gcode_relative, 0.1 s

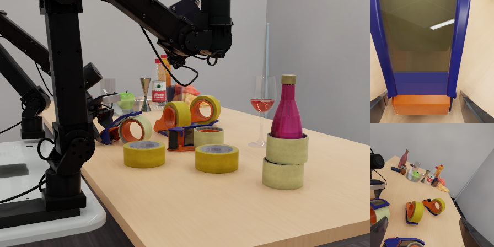R 339 -110 296, 14 99 1, 87 -12 48, 87. L 197 181 24, 44 -43 -78, -69 -72 1, 85. Camera -103 -1048 288, 41 89 -18, 91 -42 0

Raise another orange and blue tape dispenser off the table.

T1 G91 G1 X0.0 Y0.0 Z0.0 A0.0 B0.0 C0.0 S87.6
T2 G91 G1 X0.0 Y0.0 Z0.0 A-0.1 B0.1 C-0.2 S43.9
